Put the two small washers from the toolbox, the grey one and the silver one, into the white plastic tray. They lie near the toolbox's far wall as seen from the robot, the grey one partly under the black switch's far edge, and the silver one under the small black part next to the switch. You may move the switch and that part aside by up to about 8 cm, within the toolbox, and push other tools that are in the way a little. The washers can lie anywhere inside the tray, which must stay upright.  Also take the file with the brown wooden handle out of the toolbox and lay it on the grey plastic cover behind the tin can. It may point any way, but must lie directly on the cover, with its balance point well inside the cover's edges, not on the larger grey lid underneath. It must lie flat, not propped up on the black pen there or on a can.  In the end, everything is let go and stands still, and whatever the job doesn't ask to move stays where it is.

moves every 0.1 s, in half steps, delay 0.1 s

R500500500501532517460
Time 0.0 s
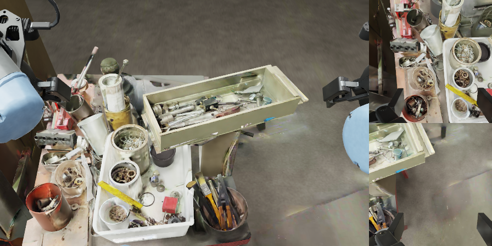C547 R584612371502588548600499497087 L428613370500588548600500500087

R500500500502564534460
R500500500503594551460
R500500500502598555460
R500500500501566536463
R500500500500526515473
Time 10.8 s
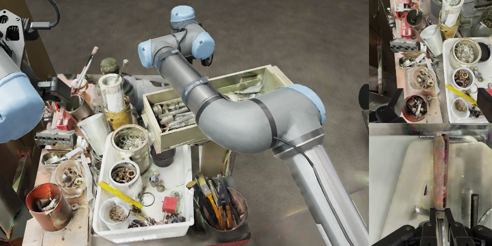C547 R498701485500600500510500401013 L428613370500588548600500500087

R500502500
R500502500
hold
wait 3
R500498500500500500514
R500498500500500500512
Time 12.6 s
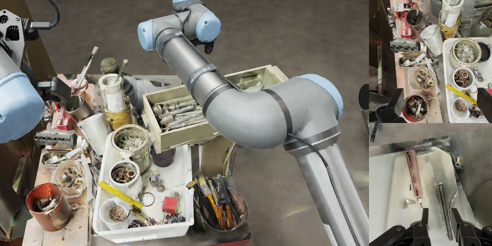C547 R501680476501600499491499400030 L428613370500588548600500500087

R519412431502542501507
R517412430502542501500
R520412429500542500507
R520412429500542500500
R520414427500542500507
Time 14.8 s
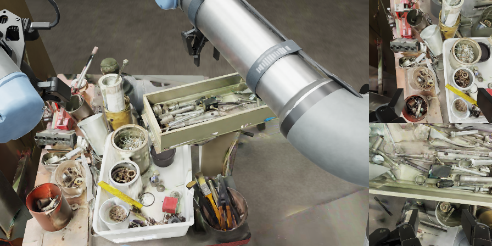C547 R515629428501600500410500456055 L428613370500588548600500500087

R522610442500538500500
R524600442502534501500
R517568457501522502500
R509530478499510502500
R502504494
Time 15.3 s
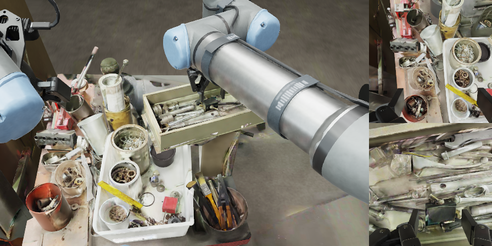C547 R519651417500600500402500478055 L428613370500588548600500500087

hold
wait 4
R500506500
R501512498
R501518498
R501514498
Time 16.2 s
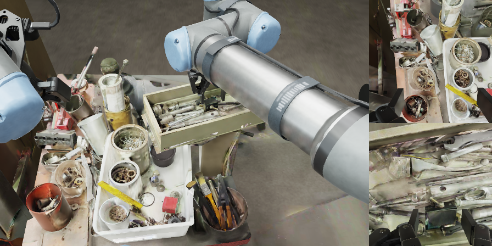C547 R519652416500600499402500479055 L428613370500588548600500500087

R498512499
R498512499
R501514498
R501510498
R501510498
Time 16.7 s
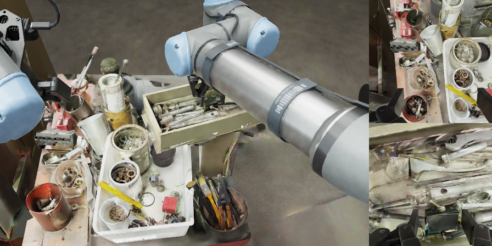C547 R519654416500600499402500479055 L428613370500588548600500500087

R498508499
R498508499
R500506500500500500460
R501504498500500500460
R501502498501500498460
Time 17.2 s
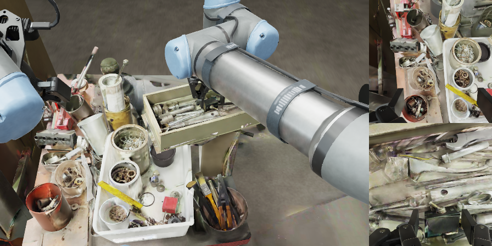C547 R519656416500600499402500479048 L428613370500588548600500500087

R501502498501500498460
R501500498500500500460
R501500498500500500460
R501488498
R501476498
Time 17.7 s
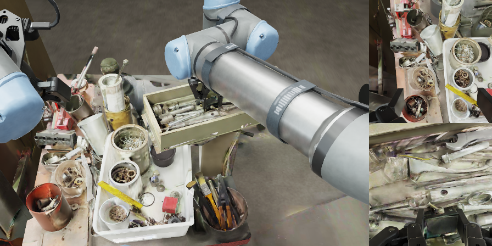C547 R519656416500600500402500479041 L428613370500588548600500500087

R498476499
R498488499
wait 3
R506490502
R513484504
R524484505
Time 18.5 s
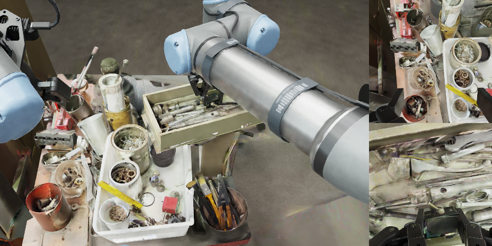C547 R519652416500600500402500479041 L428613370500588548600500500087

R529490507
R531494507
R529498509
R529500509
R529502509
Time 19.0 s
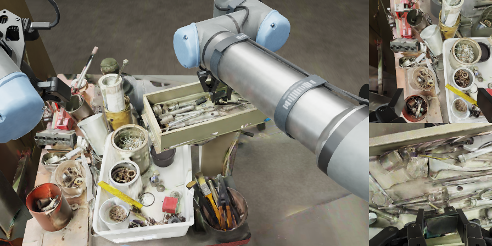C547 R525651418500600500402500479041 L428613370500588548600500500087

R529508509
R527514506
R522516505
R516518503
R508514502500500500514
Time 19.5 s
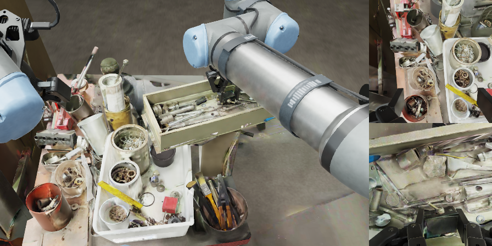C547 R531653419500600500402500479041 L428613370500588548600500500087

R506510502500500500513
R502504501500500500513
R502502501500500500510
R500484500
R500468500
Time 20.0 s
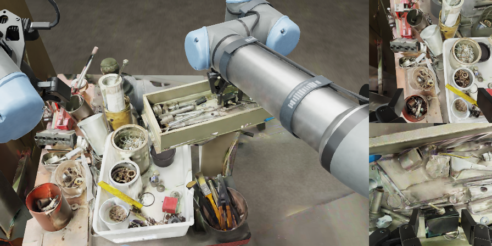C547 R532654420500600500402500479054 L428613370500588548600500500087

R491466501500500500493
R484478505500500500493
R484490505500500500493
R484496505
R484496505
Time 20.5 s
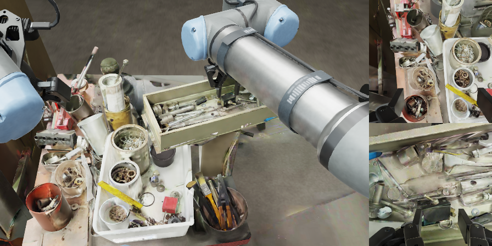C547 R530649420500600500402500479047 L428613370500588548600500500087

R479496506
R488498505
R477480508
R462460514
R465464512
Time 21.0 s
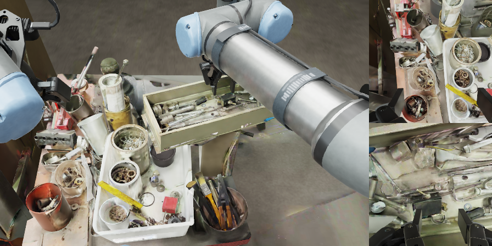C547 R527647421500600500402500479047 L428613370500588548600500500087

R484486505
R500502500
hold
R479528500500492500500
R440578498500474500500
R424598495498466499500
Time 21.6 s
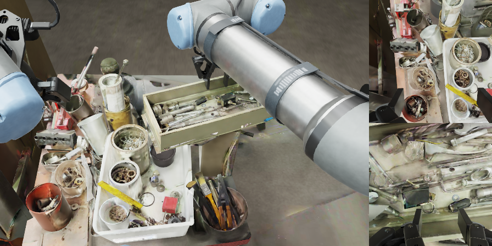C547 R520646423500600500403500476047 L428613370500588548600500500087

R451566495498476499500
R486520498500492500500
hold
hold
hold
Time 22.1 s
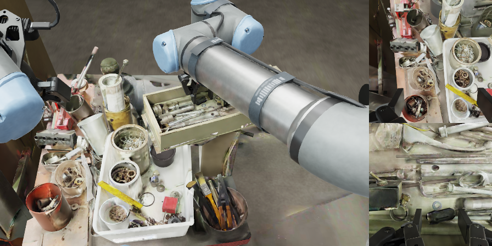C547 R512656422500600500407500463047 L428613370500588548600500500087

hold
R500502500
R500504500
R500504500
R500504500
R500506500
R500504500
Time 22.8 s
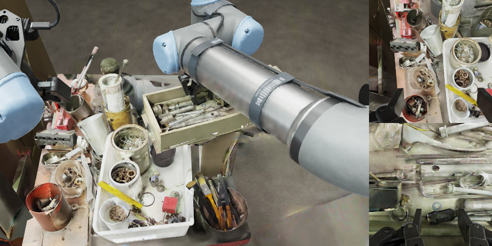C547 R512656422500600500407500463047 L428613370500588548600500500087

R500506500
R500506500
R500506500
R500506500
R500500500
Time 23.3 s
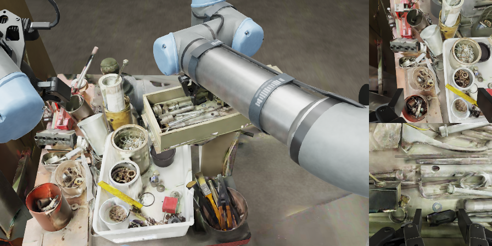C547 R512657422500600500407500463047 L428613370500588548600500500087

hold
R500498500
hold
hold
hold
R500500500500500500460
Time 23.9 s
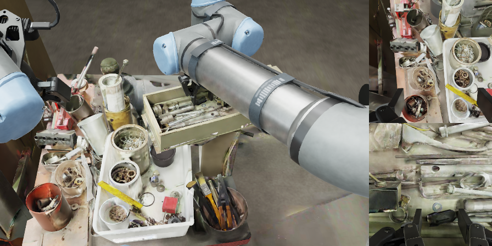C547 R512657422500600500407500463047 L428613370500588548600500500087

R500502500500500500460
R500502500500500500460
R500502500500500500464
R500502500498500499464
R500502500498500499464
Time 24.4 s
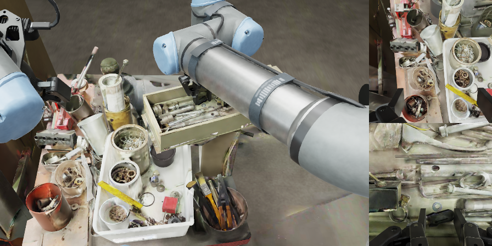C547 R512657422500600500407500463036 L428613370500588548600500500087

R500488500
R500474500
R500476500
R500488500
hold
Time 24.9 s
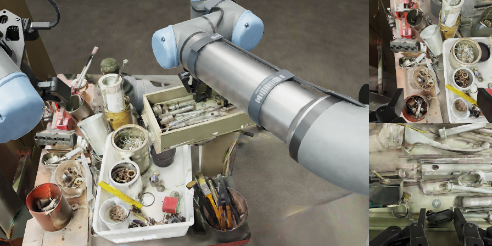C547 R512654422500600499407500463036 L428613370500588548600500500087

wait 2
R494494498
R487490494
R480490492
R476494490
R474498490
R474500490
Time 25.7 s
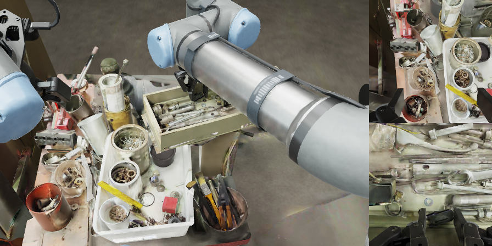C547 R509652421500600500407500463036 L428613370500588548600500500087

R474502490
R474504490
R474508490
R474512490500500500472
R480516492500500500481
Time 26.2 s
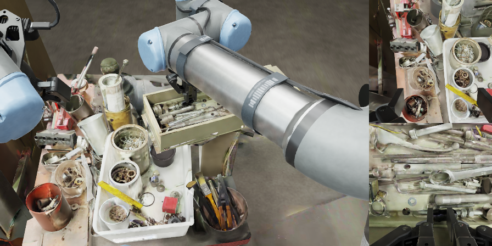C547 R503652419500600500407500463014 L428613370500588548600500500087

R485516493500500500491
R500500500
R500500500
hold
R498506499
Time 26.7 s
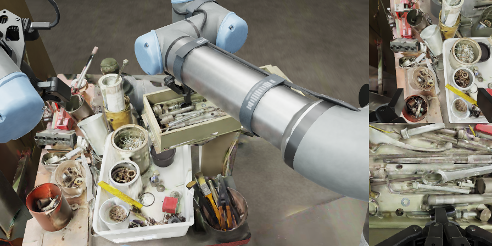C547 R501653418500600500407500463000 L428613370500588548600500500087

R498504499
R498504499
R500496500500500500515
R502488499500500500515
R514484502500500500530
R524484503500500500518
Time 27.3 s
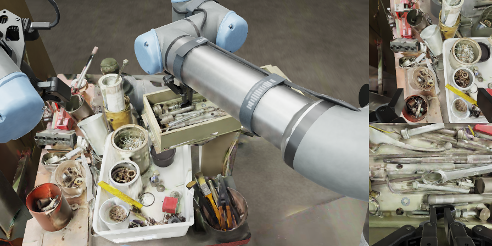C547 R502652418500600500407500463014 L428613370500588548600500500087

R529488507500500500514
R530494505
R529500507
R530504505
R526504504
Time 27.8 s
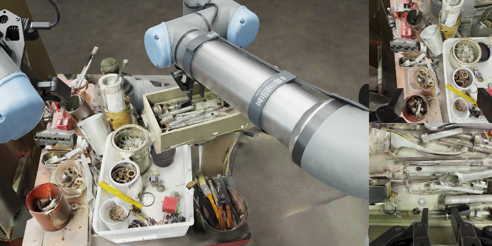C547 R508650420500600500407500463030 L428613370500588548600500500087

R522504503
R516508503
R514514502
R512516502
R510514501
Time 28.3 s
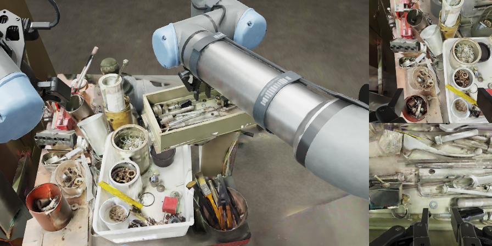C547 R512652420500600500407500463030 L428613370500588548600500500087

R508512500
R508512500
R508512500
R506508500
R502508499
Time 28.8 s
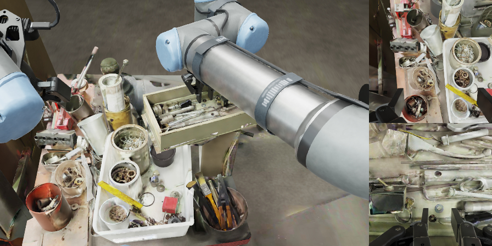C547 R514654421500600500407500463030 L428613370500588548600500500087

R502508501
R500510500
R500510500
R501512498
R501512498
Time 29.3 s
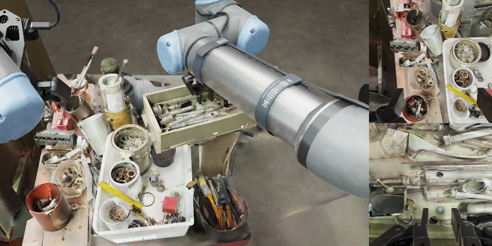C547 R514655421499600501407500463030 L428613370500588548600500500087

R501512498
R500510500
R500510500
R500510500
R500510500
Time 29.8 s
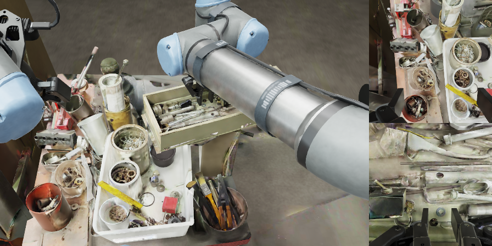C547 R514656421499600501407500463030 L428613370500588548600500500087

R500510500
R502512501
R502512499
R502510499
R501508498
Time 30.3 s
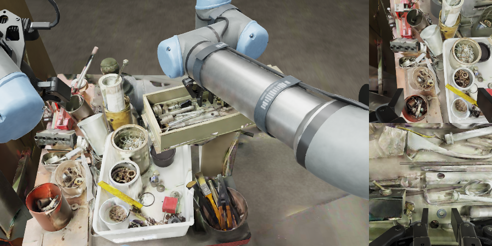C547 R515658421499600501407500463030 L428613370500588548600500500087

R500506500
R500504500
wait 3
R500502500
R500504500
hold
R498504499
hold
R500504500
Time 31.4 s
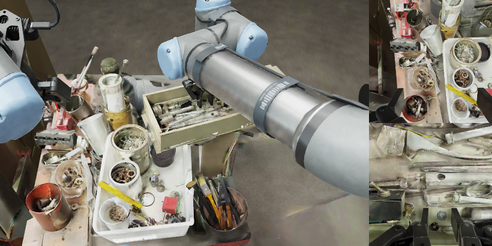C547 R515659421500600500407500463030 L428613370500588548600500500087

R500504500
R500504500
R500504500
R500504500
R501504498
R501504498
R500504500
R500500500
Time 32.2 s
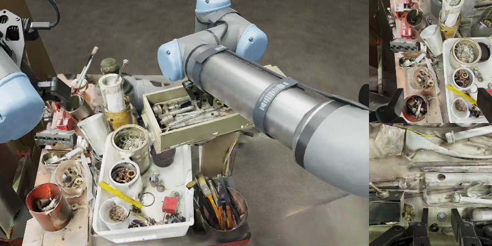C547 R515660421500600500407500463030 L428613370500588548600500500087

hold
R500498500
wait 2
R500500500
R500500500500500500470
R500502500500500500470
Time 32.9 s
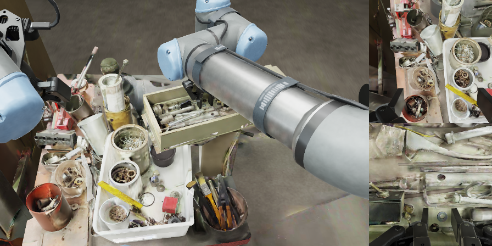C547 R515659421500600500407500463030 L428613370500588548600500500087

R500502500500500500470
R500496500500500500486
R500496500500500500488
R500496500500500500488
R501474498500504500488
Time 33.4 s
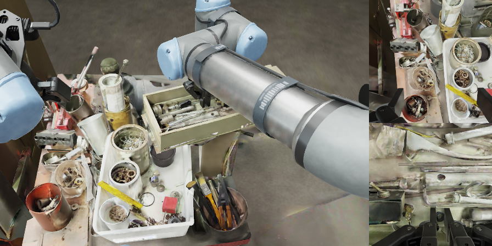C547 R515659421500600500407500463012 L428613370500588548600500500087

R501448496500506500490
R502408492500512500490
R504390489500514500490
R501390475502526501490
R499402464502534501490
